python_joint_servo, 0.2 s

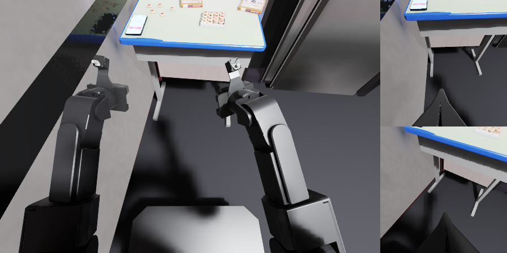R joints -7 1 14 -109 -5 9 56, 562 -66 62, 79 34 -52, 41 -91 2, 0. L joints 6 -11 1 107 15 -6 -54, 584 232 55, 84 -13 -52, -15 -99 0, 0. Torso joints 120. Base. Camera 217 24 449, 51 0 -86, -1 -100 0
right.servo_j([-0.115, 0.011, 0.239, -1.902, -0.090, 0.159, 0.984])
right.gripper.move(0.000)
left.servo_j([0.103, -0.197, 0.024, 1.867, 0.253, -0.109, -0.950])
left.gripper.move(0.000)
torso.move(0.120)
base.move(0.000, 0.000, 0.000)

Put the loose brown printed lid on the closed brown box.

right.servo_j([-0.198, -0.039, 0.304, -1.871, -0.116, 0.194, 1.067])
left.servo_j([0.166, -0.228, 0.027, 1.867, 0.309, -0.133, -1.041])
